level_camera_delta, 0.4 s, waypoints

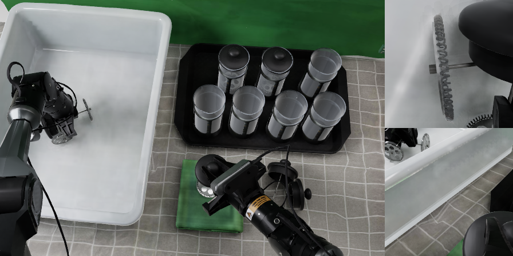R 42 856 304, -57 38 72, 79 1 62, 26. L -292 965 478, 7 97 21, -41 -17 90, 4. Camera 1014, 0 91 42, 100 0 0

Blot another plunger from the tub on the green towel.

R509455510497503499475 L500495500499500500496
